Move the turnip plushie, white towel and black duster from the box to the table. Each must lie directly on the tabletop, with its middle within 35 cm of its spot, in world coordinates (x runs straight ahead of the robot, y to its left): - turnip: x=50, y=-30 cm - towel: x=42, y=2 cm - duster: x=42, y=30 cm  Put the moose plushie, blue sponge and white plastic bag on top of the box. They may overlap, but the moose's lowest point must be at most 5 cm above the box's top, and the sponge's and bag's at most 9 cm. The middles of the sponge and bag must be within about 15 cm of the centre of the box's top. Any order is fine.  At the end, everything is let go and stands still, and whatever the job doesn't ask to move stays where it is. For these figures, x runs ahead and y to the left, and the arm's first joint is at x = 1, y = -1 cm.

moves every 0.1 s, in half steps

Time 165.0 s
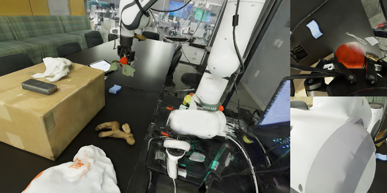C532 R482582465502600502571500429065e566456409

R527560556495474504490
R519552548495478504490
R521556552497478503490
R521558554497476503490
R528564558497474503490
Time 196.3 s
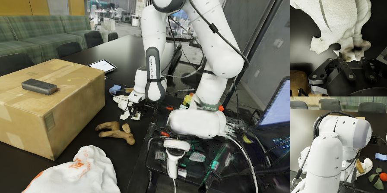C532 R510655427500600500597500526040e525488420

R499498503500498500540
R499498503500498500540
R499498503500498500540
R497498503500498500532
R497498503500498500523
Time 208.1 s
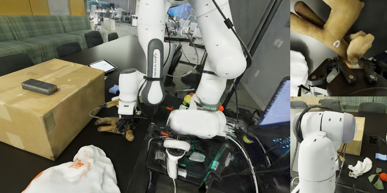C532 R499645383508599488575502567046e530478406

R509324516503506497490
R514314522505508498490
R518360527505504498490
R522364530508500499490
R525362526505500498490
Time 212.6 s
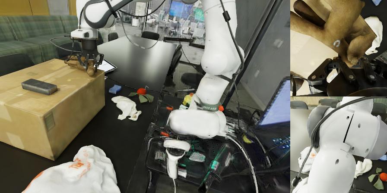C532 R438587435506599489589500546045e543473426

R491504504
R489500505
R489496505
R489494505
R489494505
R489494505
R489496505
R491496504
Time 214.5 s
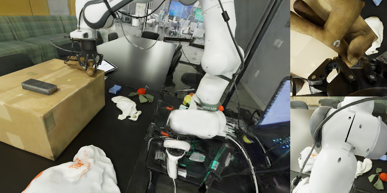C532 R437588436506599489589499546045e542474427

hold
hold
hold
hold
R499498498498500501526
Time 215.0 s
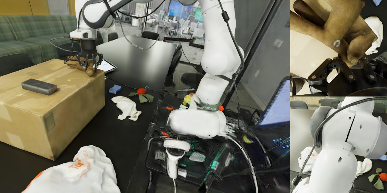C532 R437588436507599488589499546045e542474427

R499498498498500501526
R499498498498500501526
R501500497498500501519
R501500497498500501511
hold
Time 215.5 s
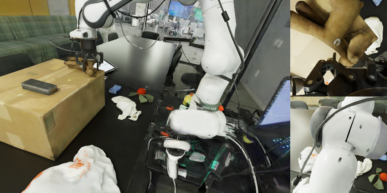C532 R437587436507599489589499546070e542474427

hold
hold
hold
hold
hold
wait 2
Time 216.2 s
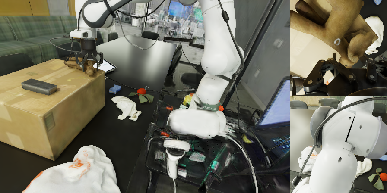C532 R437587435507599488589500545070e542474427

hold
hold
hold
hold
R501480502500500500518
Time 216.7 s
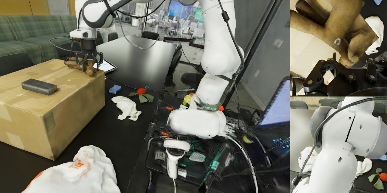C532 R437587435507599488589500546071e542474427

R500460504500500500518
R499430513500500500515
R502402523502500499507
R513386549500504500500
R524380570498510501500
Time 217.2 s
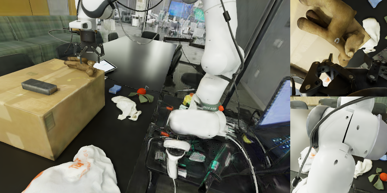C532 R436576439506599487589501545088e544472426

R534414588496516502500
R542452595496518500500
R544486594496518500500
R532500563497512499500
R527516556496514500500
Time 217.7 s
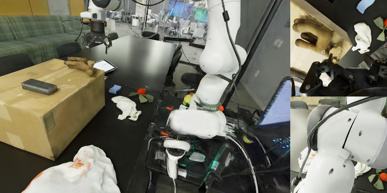C532 R442569455503599485593503536088e549469428

R525530552496516500500
R527544562494520501500
R521542552496516502500
R516550556495518504500
R513556555495520504500
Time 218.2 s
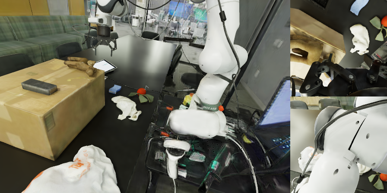C532 R448575466502598481597503526088e550471432

R516562561495524504500
R513550549495520504500
R513554549495522504500
R512556552495524504500
R515562559495526504500
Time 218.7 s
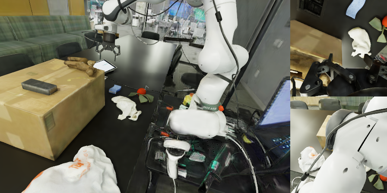C532 R452585477498597478599505514088e550475438

R510550548497524503500
R510554548497526503500
R509558551495528504500
R511564556495530504500
R507552547496524502500
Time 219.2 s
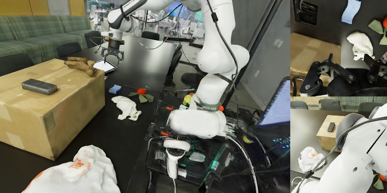C532 R456596486493597476600507501088e550479443

R508556549495526502500
R504556553495528502500
R505564561495530504500
R501552552497524503500
R502556554495524504500
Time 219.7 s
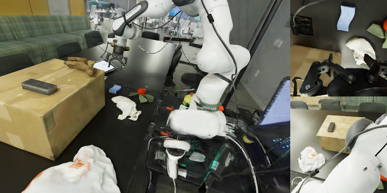C532 R460605495489596474599508489088e551484449

R500560555495526502500
R501566563495528502500
R498554551496524502500
R497558554497522503500
R498562555495522504500
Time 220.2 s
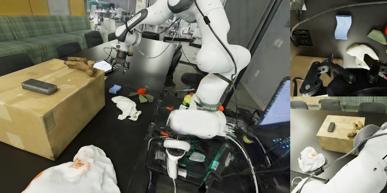C532 R463617504485595473597509477088e551493455

R501570561495524504500
R498554549496520502500
R497556547496518502500
R492552543496518502500
R491550539498518501500
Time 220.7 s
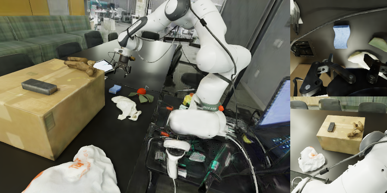C532 R466627512481594472594509468088e550501460

R492548536499516503500
R491534528499512503500
R487530521498512501500
R487526515498510501500
R486526513500510500500
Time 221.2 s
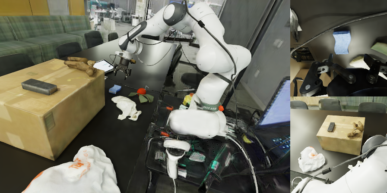C532 R466632515480594472593510465088e550506462

R487526510500510500500
R487526510500510500500
R486526508500510500500
R487526510500510500500
R488520507500508500500
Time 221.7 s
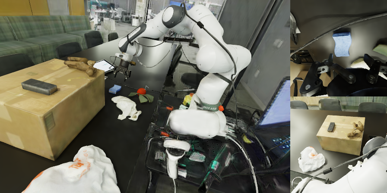C532 R466636515479593471592510463088e549509463

R488514507500508500500
R488510507500508500500
R488506507502508499500
R490504507502506499500
R490504507502506499500
R490504507502506499500
R490504507502506499500
R492504506502506499500
R491504504502506499500
R491506504502506499500
R491506504499506498500
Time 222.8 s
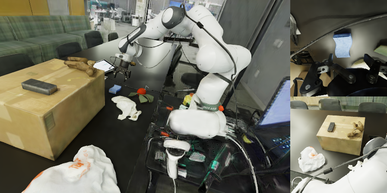C532 R466637516478593472592510462088e549511463

R491506504499506498500
R491506504499506498500
R491504504499506498500
R493504503
R492504501
R494504501
R493502499
R493502499
R494502501
R494502501
R493502499
R493502499
R493502499
R493502499
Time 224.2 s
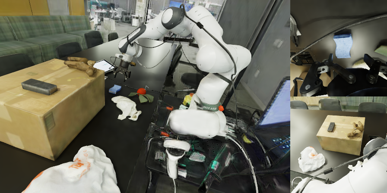C532 R465638516478593472592510461088e549511463

R486522493498504496500
R482542488495504493500
R477564482491504489500
R477574482489504485500
R482566488492504486500
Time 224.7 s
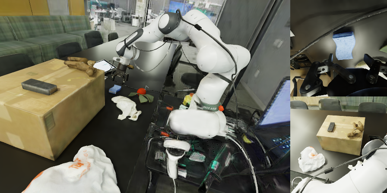C532 R462645513481593468591504458088e546518463

R484558494493502490500
R490548498497500493500
R496538502
R499532503
R502522504
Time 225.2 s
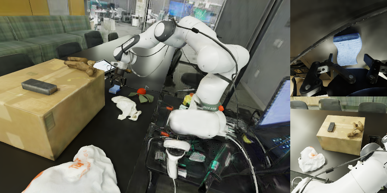C532 R459653511482592466590502457088e542527462

R503518501
R504516500
R505516498
R505518498
R505520498
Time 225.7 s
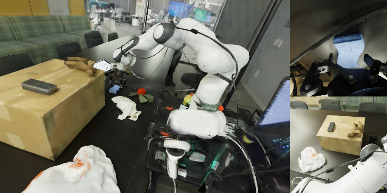C532 R459656510482592466591502458088e542530462

R505514502
R506510504
R505506507
R507504506
R507502506
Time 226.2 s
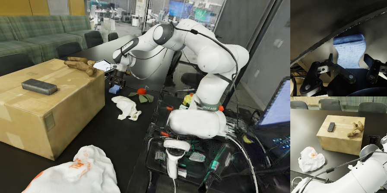C532 R458658509482592466590501457088e541531461

R507502506
R507502506
R509502505
R508504503
R508504503
R508504503
R508504503
R509502505
R509502505
R508502503
R508502503
R508502503
R508502503
R508502503
R507502501
R505502502
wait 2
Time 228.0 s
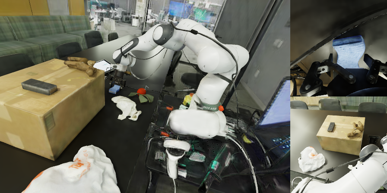C532 R459658510483593466591501458088e541532461

R503500501499500498460
R502500499499500498460
R502500499499500498460
R502500499499500498460
R502500499499500498460
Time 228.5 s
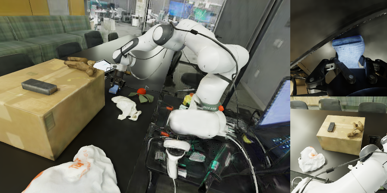C532 R459658510484593466590500457058e541532461

R502500499500500500460
R502504499500500500460
R502502499500500500460
R502502499500500500460
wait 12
R502484499
R502466499
R502436499
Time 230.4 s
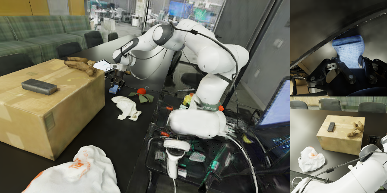C532 R459657510484593466590500457052e541532461

R502404499
R505368496499506498490
R509342490497510499490
R514324483497516499490
R520362476496512500490
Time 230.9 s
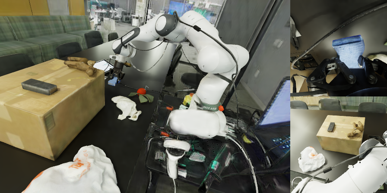C532 R456638514483594470588501453052e542518460

R522358471494516501490
R520354467492520501490
R519338468492526501490
R516322467492528501490
R516362467494520501490
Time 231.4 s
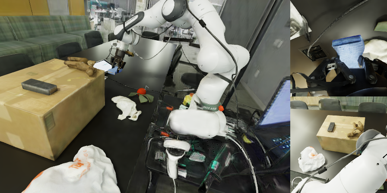C532 R457614514479594472581501442052e547499456

R515362465495522502490
R507362456495526502490
R498348451493532503490
R480340435495534502490
R468338422495536502490
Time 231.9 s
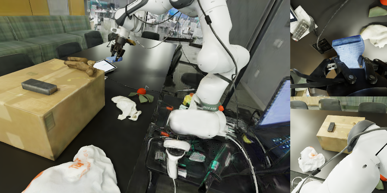C532 R454589511474593476570501428052e550485449

R450356402496538502490
R439374387496538502490
R438406389498534501490
R441432399499532503490
R444450413499530503490
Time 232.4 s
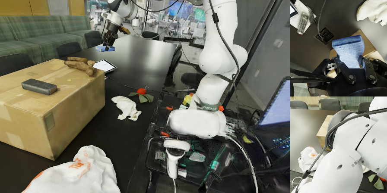C532 R440570494470593480553499415052e551474437

R465466439499522503490
R464472442500522504490
R459474442502524504490
R450472430502526504490
R460474439502520504490
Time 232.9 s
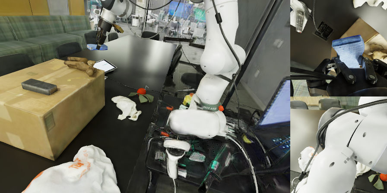C532 R430567483467593483541498409052e548472432

R460478439503520503490
R459480442503522501490
R453482438504524500490
R464484448504520500490
R460486448505520502490
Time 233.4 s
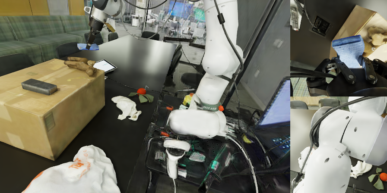C532 R421565473465593487530498405052e545472427

R455488448505520502490
R448490442505522502490
R458492453505518502490
R452494449503518503490
R445496450503520501490
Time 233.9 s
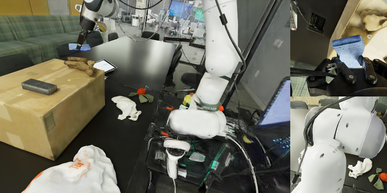C532 R412565461465593492518499402052e541472422

R437498445503522501490
R442498458503518503490
R436498454503516503490
R432500454502518504490
R425500448502520504490
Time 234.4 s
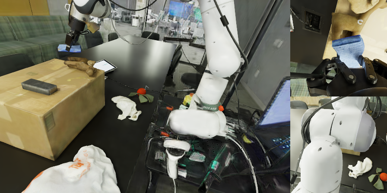C532 R404565451465594496508499400052e536474418

R436500458502516504490
R432502455504514505490
R430504454503514503490
R425506448503516503490
R435504456502514504490
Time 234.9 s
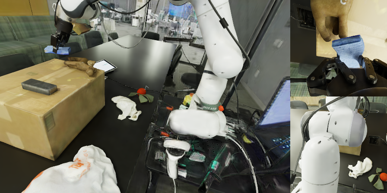C532 R392566439464593501497499400052e529480413

R437516456501514502490
R438526457501514502490
R438534457503514501490
R451556469503514501490
R467568484503512501490
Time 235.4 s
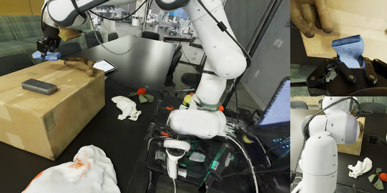C532 R384572431464593503490500401052e522487409

R479568498501510502490
R484558509502508504490
R487546510502506504490
R488534507
R486524504
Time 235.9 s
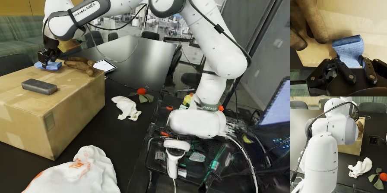C532 R383585431465594505485499401052e518493409

R487514501
R487510501
R487510501
R489512500
R489514500
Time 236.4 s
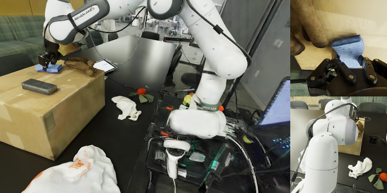C532 R382589431465594505485499401052e517495409

R490514502
R490508502
R490502502
R490498502
R490498502
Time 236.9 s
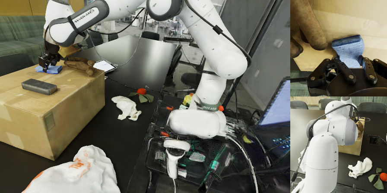C532 R382590431465593505485500401052e517495409

R492498501
R492498501
R494498501
R494500501
R496500502
R496498502
R496498502
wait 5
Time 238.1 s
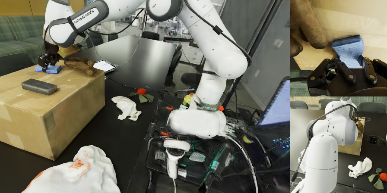C532 R381590431464593506485500401052e517496409

hold
R500500500500500500526
R500500500500500500526
R500500500500500500526
R500500500500500500519
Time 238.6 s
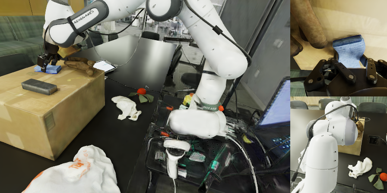C532 R381590431463593506485500401071e517496409

R500500500500500500510
hold
hold
hold
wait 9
R508482499500500500511
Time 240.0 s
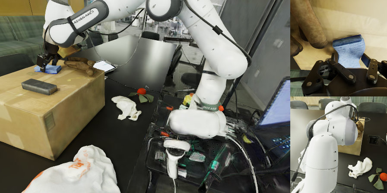C532 R381590431463593506485500401078e517496409

R514464498500500500511
R524436496499500498509
R536412493
R549398472499500492500
R564394452495500485500
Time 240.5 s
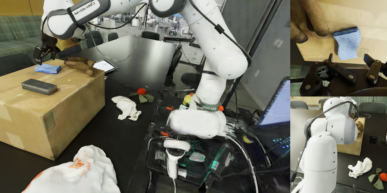C532 R380579430462592506484500401088e519491408

R571416427495502478500
R574440411495502478500
R574462404495502478500
R564482432496502482500
R564488437496502482500
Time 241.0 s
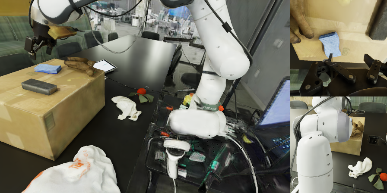C532 R386569416469595504483499401088e523484403

R566488436496502480500
R569484424497502477500
R560482439496500482500
R560480432496500482500
R563480429496500482500
